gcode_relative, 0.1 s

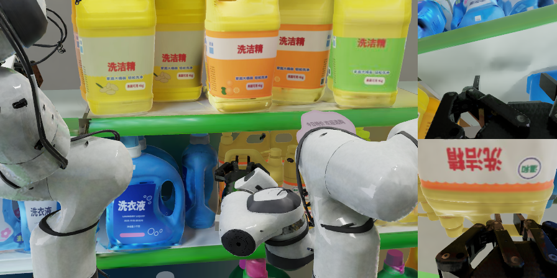R 440 -86 209, 98 -5 17, 5 100 1, 25. L 351 452 385, 45 0 -89, 4 100 2, 87. Camera -826 -28 638, 96 2 -28, 2 -100 0

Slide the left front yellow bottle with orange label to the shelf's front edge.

T1 G91 G1 X0.2 Y-0.8 Z-1.0 A-0.2 B0.1 C-0.1 S34.6
